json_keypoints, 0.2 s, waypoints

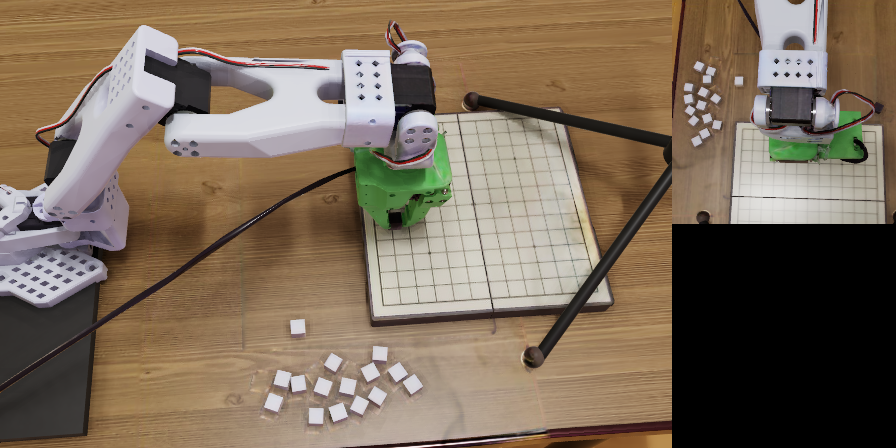R 267 -8 32, 2 0 -100, -100 1 -2, 11. Camera 190 -262 526, 4 45 -89, 100 -8 0
{"arm": {"points": [264.6, -8.3, 152.5, 282.3, -8.6, 32.8, 251.5, -8.2, 32.2]}}

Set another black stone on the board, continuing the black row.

{"arm": {"points": [263.8, -8.3, 162.1, 287.3, -8.8, 42.5, 244.5, -8.1, 41.7]}}
